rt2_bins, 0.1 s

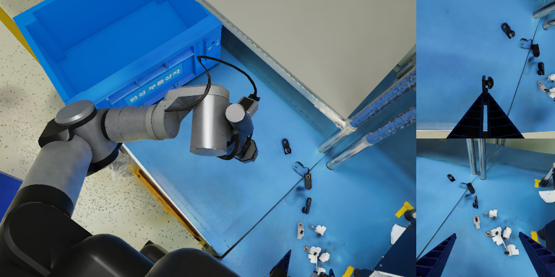R 249 -218 105, 82 13 -56, 17 -98 2, 103. L 373 69 137, 19 -23 -95, 6 -97 24, 8. Camera 166 25 1012, 21 15 -97, 56 -83 0

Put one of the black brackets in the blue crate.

0 128 128 128 128 128 128 0 128 138 133 129 130 129 255
